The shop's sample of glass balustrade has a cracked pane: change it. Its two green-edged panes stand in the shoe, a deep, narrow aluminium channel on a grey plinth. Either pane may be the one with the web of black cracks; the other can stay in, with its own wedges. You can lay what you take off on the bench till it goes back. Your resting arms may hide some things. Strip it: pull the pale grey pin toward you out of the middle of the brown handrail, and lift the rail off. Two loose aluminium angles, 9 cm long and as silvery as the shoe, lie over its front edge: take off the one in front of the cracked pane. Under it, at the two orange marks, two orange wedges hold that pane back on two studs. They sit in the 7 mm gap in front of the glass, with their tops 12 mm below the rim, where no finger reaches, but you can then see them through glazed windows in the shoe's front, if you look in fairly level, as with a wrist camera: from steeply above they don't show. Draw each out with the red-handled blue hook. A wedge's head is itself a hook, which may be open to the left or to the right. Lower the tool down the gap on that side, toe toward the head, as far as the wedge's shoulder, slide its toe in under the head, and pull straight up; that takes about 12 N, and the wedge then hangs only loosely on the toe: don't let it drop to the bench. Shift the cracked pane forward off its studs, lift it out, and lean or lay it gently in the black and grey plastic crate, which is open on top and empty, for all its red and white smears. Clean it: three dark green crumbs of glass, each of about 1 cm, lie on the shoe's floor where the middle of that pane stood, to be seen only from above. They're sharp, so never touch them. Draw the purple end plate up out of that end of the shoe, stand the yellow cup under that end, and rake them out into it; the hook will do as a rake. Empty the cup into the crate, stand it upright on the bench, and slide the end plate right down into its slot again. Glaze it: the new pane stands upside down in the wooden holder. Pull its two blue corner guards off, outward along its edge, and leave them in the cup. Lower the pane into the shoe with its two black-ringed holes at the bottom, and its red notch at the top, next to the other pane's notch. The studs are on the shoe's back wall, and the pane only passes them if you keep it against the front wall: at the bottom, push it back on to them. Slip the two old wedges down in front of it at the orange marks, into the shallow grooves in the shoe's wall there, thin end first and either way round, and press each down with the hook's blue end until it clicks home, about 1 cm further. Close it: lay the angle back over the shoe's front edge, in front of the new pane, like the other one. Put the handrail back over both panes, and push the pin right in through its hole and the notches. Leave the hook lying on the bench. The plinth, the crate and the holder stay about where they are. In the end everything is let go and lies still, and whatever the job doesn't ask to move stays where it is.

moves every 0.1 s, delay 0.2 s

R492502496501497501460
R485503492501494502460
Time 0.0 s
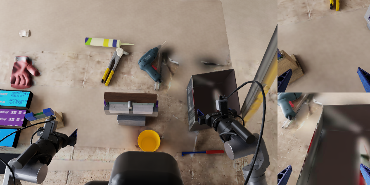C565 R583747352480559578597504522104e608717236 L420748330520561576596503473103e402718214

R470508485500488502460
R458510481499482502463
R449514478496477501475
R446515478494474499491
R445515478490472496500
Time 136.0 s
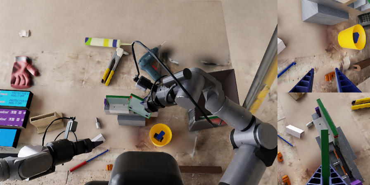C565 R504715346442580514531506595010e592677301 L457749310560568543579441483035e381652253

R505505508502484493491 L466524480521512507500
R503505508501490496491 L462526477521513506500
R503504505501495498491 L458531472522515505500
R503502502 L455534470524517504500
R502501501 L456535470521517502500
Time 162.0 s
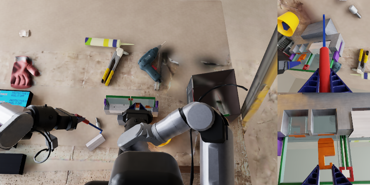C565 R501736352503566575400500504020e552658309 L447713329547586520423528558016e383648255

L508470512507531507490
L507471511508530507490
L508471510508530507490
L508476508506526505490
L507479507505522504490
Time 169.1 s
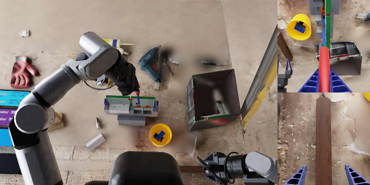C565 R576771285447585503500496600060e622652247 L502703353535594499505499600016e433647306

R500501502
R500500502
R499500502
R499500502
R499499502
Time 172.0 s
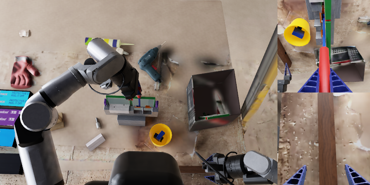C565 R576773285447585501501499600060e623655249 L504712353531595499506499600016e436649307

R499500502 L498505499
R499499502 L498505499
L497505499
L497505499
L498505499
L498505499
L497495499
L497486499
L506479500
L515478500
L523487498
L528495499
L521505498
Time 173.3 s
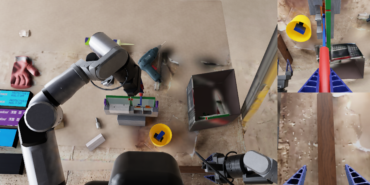C565 R576773285447585501501499600060e623655249 L509705353531595499506499600016e440647307

L510510499
L503513500
L500514499
L499511500
L498510500
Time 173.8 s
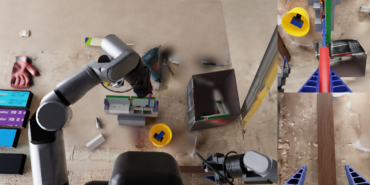C565 R576773285447585501501499600060e623655249 L515710353531595499506499600016e445649308

L498511500
L498511500
L498506500
L498505500
L497505500
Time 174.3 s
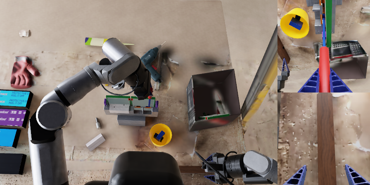C565 R576773285447585501501499600060e623655249 L516712353531595499506499600016e444650309

L497505500
L497505500
L497505500
L497505500
L497505500
L497505500
L497505500
L497505500
L497505500
L497505500
L497494500
L497484500
L498474490499499501490
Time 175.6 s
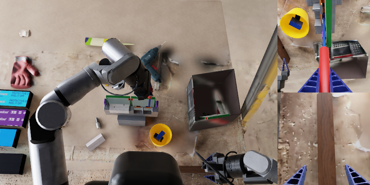C565 R576773285447585501501499600060e623655249 L515712352531595499506499600016e443649308

L498470480498497500490
L494485476491488495490
L490502476484478492490
L486515477481475492490
L487518476481476491490
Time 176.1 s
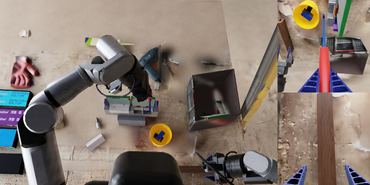C565 R576773285447585501501499600060e623655249 L513704343540591492482517597016e433646305

L485523476481475492490
L485526476480475492490
L485528474480476492490
L485530474480475493490
L485531473480475494490
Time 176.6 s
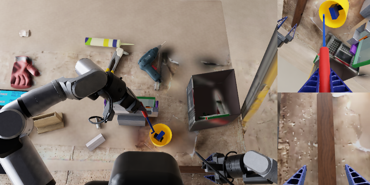C565 R576773285447585501501499600060e623655249 L507714333559579486449550570016e413651300

L484533472479475494490
L484536471479475494490
L484539470478476495490
L483540469477477496490
L483541469477476496490
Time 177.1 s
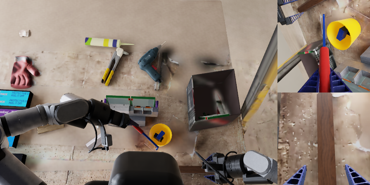C565 R576773285447585501501499600060e623655249 L500731320574566491436575517016e397659289

L482543469475476496490
L482544468474478495490
L481543471474479495490
L480542473473479495490
L478540477473479494490
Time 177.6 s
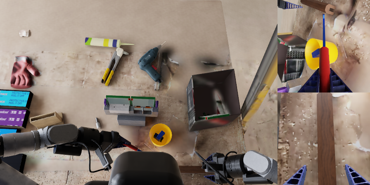C565 R576773285447585501501499600060e623655249 L491753304583556496448574457016e388671279

L477538477473480494490
L476533479472481493490
L474531481472481491490
L469527485473482491490e495523474
L464525486473482491490
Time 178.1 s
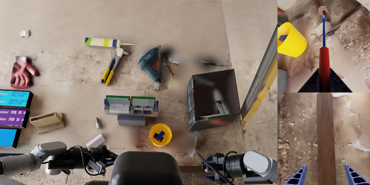C565 R576773285447585501501499600060e623655249 L480771293590543503482544412016e383686267

L460520491476483491490
L458517492478485492490
L470521496485490495490
L484526498491494497490
L495520499496497499490
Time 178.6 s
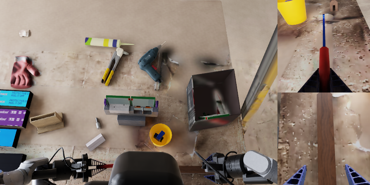C565 R576773285447585501501499600060e623655249 L462781288594531513512505401016e382695259

L497515499
L499507500500500500520
L499502499500500499520
L500500499500500499516
hold
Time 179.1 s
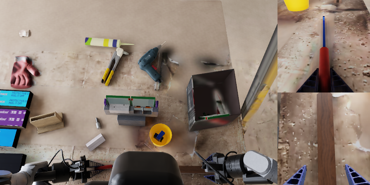C565 R576773285447585501501499600060e623655249 L460788288594530515515501401033e385701259

hold
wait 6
L496490499
L492480499
L491476502493494504540
L493476505486488507540
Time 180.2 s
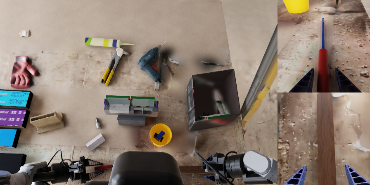C565 R576773285447585501501499600060e623655249 L458783288594532516517499401042e383695258

L501482507481483507540
L506491511478480507536
L507492513477480507523
L505491516477480507509
L504489517478479506500
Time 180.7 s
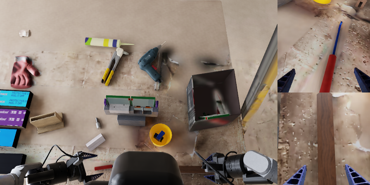C565 R576773285447585501501499600060e623655249 L457778293581551529548470418101e379680256

L502489518479479506500
L501489519479479507500
L499489521479479507500
L497488521479480507500
L494490521478480508500
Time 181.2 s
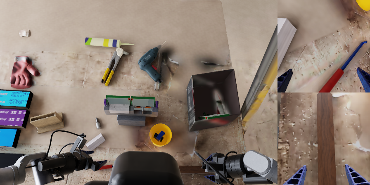C565 R576773285447585501501499600060e623655249 L456774302560574531579451464102e379671260

L494491521479480508500
L493492523480480509500
L490494524479480510500e512503529
L489495524479480510500e515505532
L487499523479480511500
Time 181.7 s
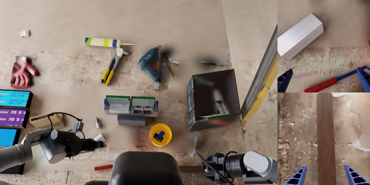C565 R576773285447585501501499600060e623655249 L452771311537592513590461519102e383669271

L487501522478480511500
L489504519481483511500
L490508516484486510500
L494510508488490506500
L496509505492493504500
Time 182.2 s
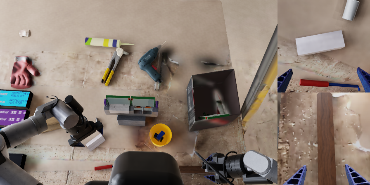C565 R576773285447585501501499600060e623655249 L446773319519597485582493557102e392675287

L498505502496497503500
L499501502
hold
hold
hold
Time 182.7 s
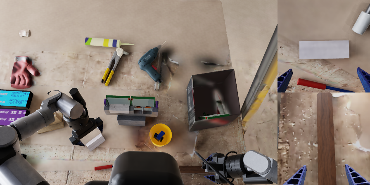C565 R576773285447585501501499600060e623656249 L445776321516596479578500562102e397679292

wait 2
R498509501 L501509498
R496517502 L503518496
R493521501 L504520494
R492523500 L503518495
R491519500 L502510497
R492514500 L501503498
R496508500500500500460 L501500500501500499460
